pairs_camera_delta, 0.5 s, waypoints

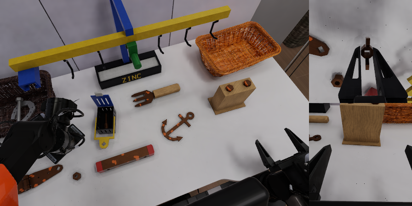R 345 100 561, -34 -80 49, 94 -31 15, 97. L -269 134 614, -20 28 94, 64 -69 34, 16. Camera 655, 0 -46 -89

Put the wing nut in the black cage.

L: position x=+100 y=-94 z=-2 rotation rx=+14.3 ry=-4.6 rz=+2.7 grip=-16
